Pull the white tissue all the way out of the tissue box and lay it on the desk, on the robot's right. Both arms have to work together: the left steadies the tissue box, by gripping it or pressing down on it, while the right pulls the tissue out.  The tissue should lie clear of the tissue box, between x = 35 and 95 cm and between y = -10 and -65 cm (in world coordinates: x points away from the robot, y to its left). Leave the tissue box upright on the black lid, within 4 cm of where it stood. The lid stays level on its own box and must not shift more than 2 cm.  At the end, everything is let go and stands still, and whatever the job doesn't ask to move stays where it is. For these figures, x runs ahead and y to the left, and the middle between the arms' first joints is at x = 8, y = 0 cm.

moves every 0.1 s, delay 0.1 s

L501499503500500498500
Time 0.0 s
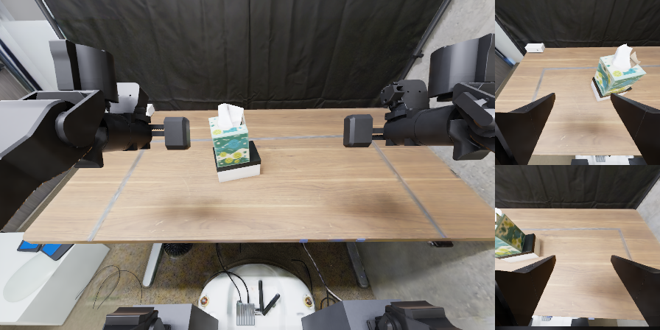C546 R568572341497564577600501503086 L444571339499561579600502499087

L505497512499499493500
L510495523498497487500
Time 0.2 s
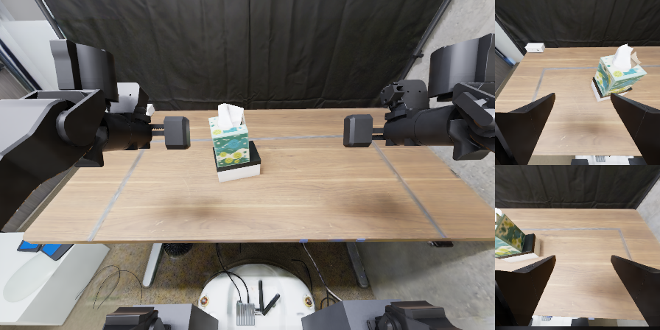C546 R568572341497564577600501503086 L444571340500561579600499500087

L515493533496496480500
L519495541495495476500
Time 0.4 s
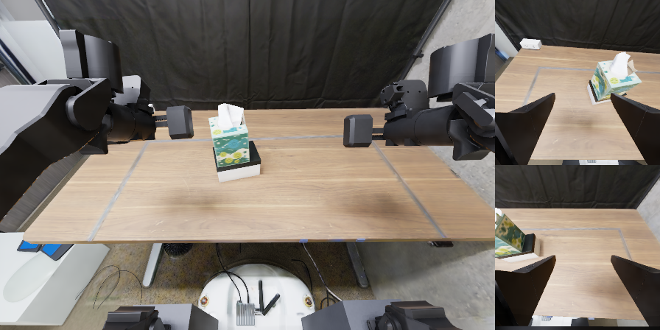C546 R568572341497564577600501503086 L447570347506563578599486504087

L521497546494494474500
L523501548492493473500
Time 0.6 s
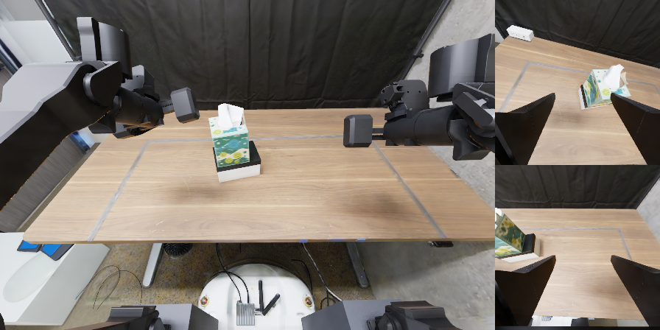C546 R568572341497564577600501503086 L452570356513564575595469509087

L522504546491493473500
L520508542491493475500
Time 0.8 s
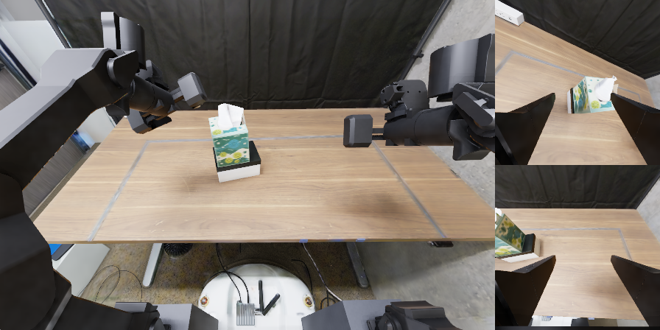C546 R568572341497564577600501503086 L457572365521566572587453517087

L518511536491494478500
L514509527493496483500
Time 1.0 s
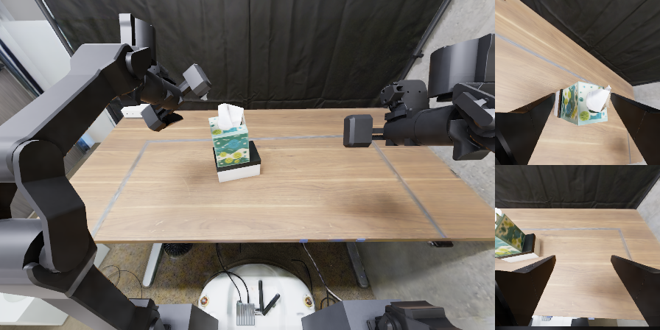C546 R568572341497564577600501503086 L460574372528567569577442525087

L509505516496498490500
L503502506498499496500
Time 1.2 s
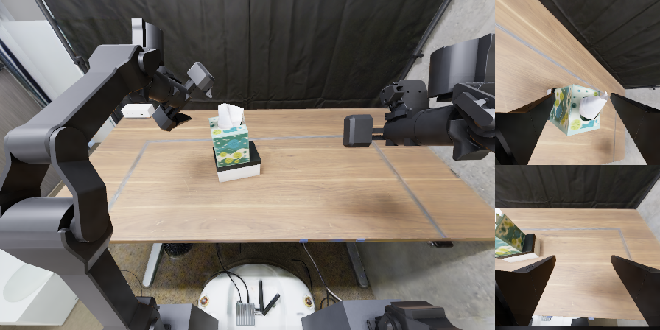C546 R568572341497564577600501503086 L463576376532567567572437528087

L500500501
L501499500
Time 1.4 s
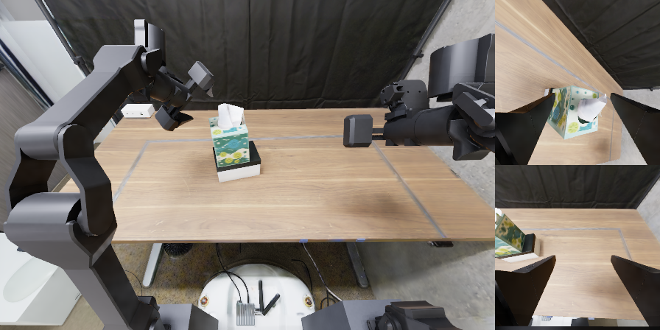C546 R568572341497564577600501503086 L463576376532567567572436529087

hold
hold
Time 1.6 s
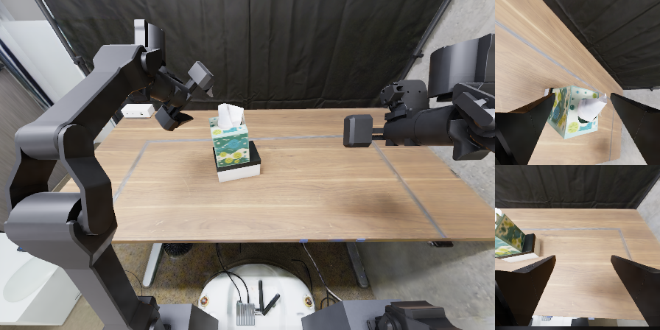C546 R568572341497564577600501503086 L463576376532567567572436529087

R494499506501498500500
R476496522504492501500
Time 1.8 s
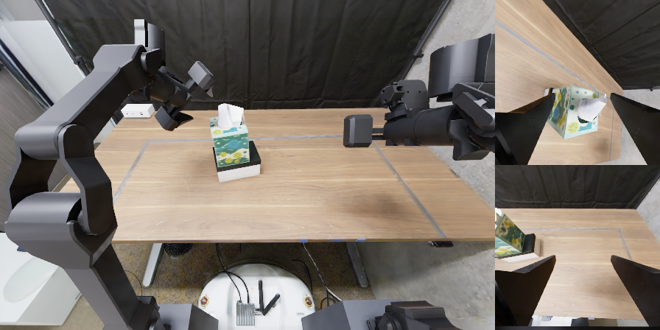C546 R568572341497564577600501503086 L463576376532567567572436529087

R451493541507484502500
R425491552510477503500
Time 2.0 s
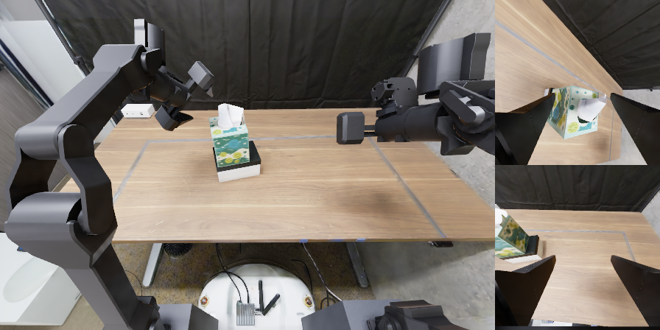C546 R559571349488561579599502513086 L463576376532567567571436529087

R404493553512472504500
R390498546513471504500
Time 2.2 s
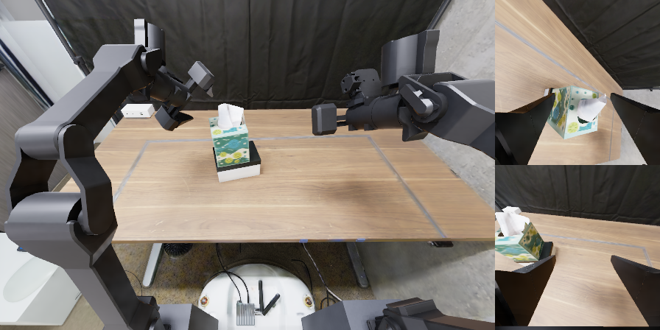C546 R540571360472554579595503532086 L463576376532567567571436529087

R385503534512471505500
R393506519511474505500
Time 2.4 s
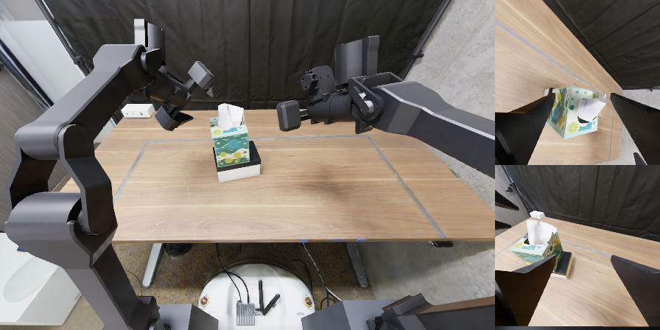C546 R517572367454547576586503550086 L463576376532567567571436529087

R414506508509480504500
R445504501505487503500
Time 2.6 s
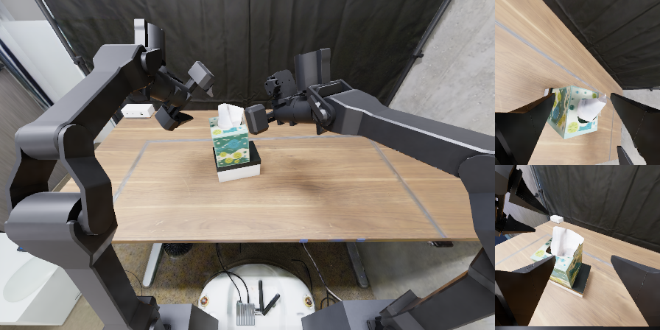C546 R498574369441540570577502564086 L463576376532567567571436529087

R478500500502495501500
R496498500
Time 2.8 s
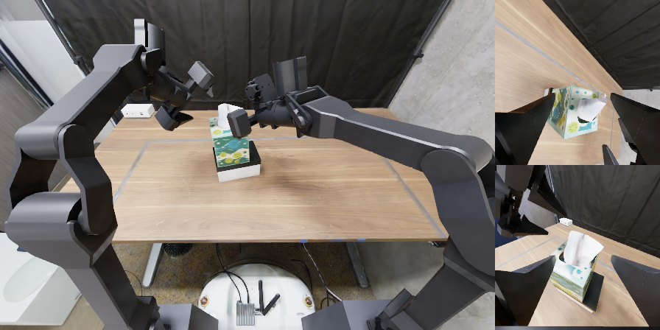C546 R492575369437539567574502568086 L463576376532567567571436529087

hold
hold
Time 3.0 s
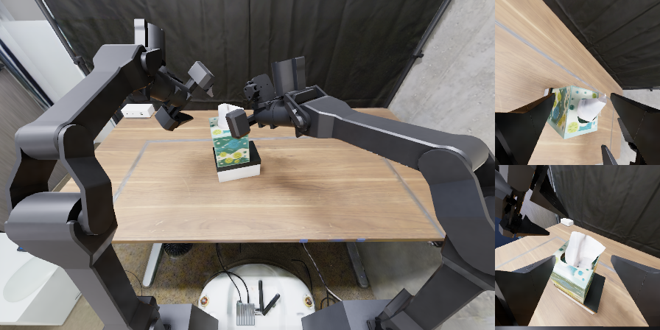C546 R492575369438539568574502567086 L463576376532567567571436529087

hold
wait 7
R498502501500500500460 L503504503498498497460
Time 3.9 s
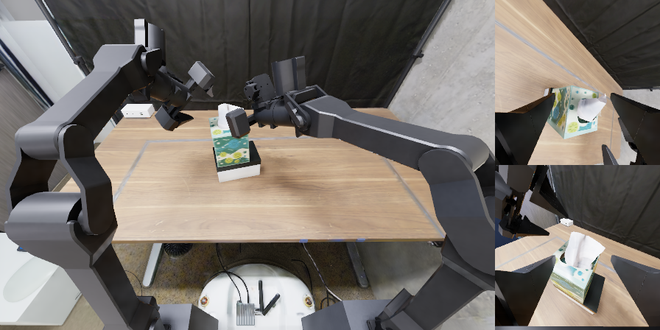C546 R492574369438539568574502567086 L463576376532567567571436529087

R496503501501500500460 L505508506495495493460
R492506502501501501471 L506509507493494491460
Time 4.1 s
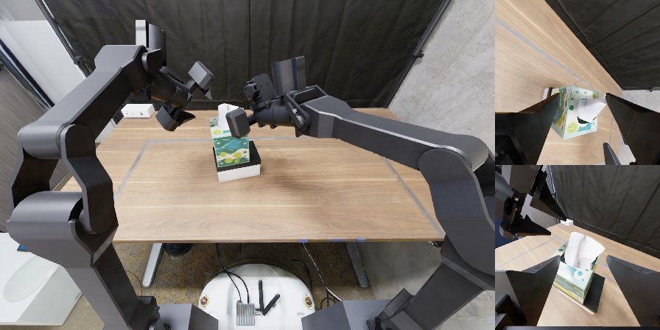C546 R492575369438538568574502567050 L464577377533568566568435533050

R490508502500501501492 L507510507493494491460
R490508503500501500509 L507509506493494492472
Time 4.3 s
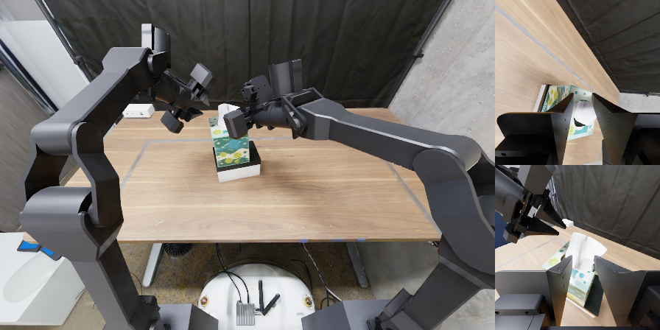C546 R490576370438538569575501567045 L465579378534569564562432539015

R490508503 L507510506493494492486
R493504502 L504505504496496495500
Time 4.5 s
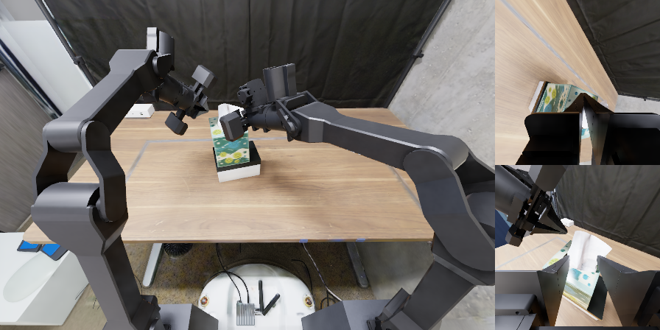C546 R488578370438538569575501566041 L467582380535570562557431546000

R494504503 L503506503496497495500
R493504503501501501500 L503507503495496494500
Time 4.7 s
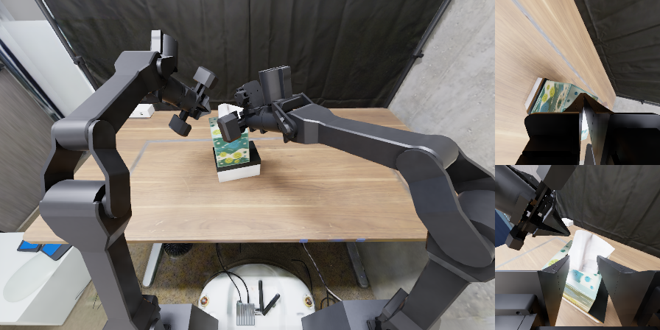C546 R487578370438538569575501566041 L468582380536571561554431548000

R493504503 L503506502496496494500
R494504503 L502506501496496495500
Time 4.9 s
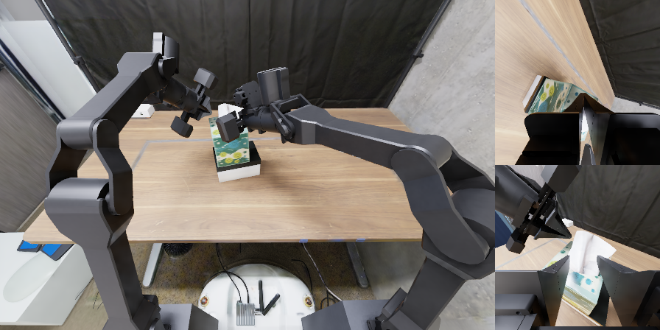C546 R485579371439536570576501565041 L468584380537571560548431553000

R494505504 L502508500496497495500
R494504504 L501508501496496495500
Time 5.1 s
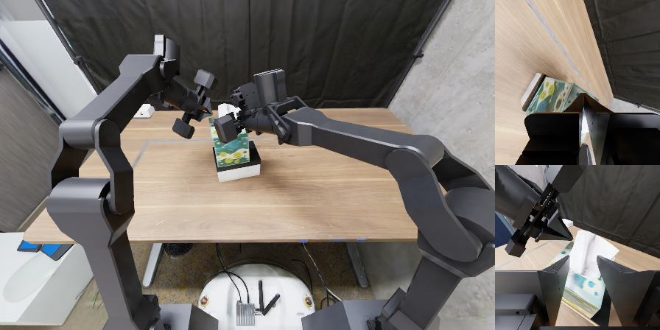C546 R484580372439537570576501566041 L469586380538572559545431556000

R496503503 L502506500497498496500
R497503503 L500504500
